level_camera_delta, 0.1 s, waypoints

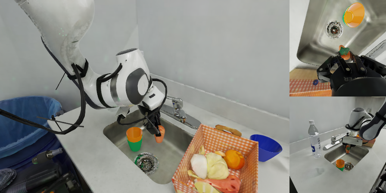R 44 429 480, 29 95 7, 19 -13 97, 40. Camera 614, -1 49 87, 100 3 0

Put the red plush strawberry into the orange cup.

R426496549495467502461
